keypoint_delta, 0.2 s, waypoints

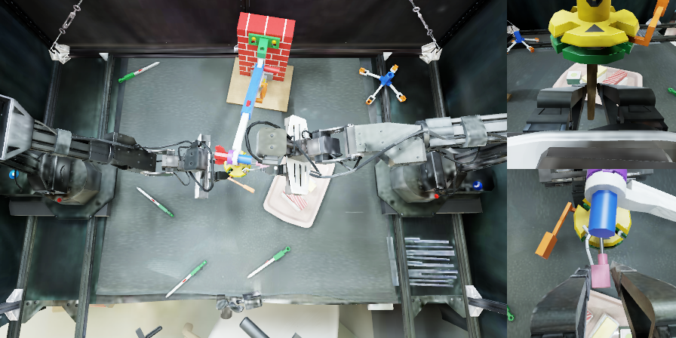R 32 635 163, -64 77 4, 2 -3 100, 15. L -25 737 177, 96 27 0, -1 4 -100, 10. Camera 877, 1 97 23, 100 -1 0

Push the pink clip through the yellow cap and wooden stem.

R503499504498498515498498485 L500501498500497506500499486
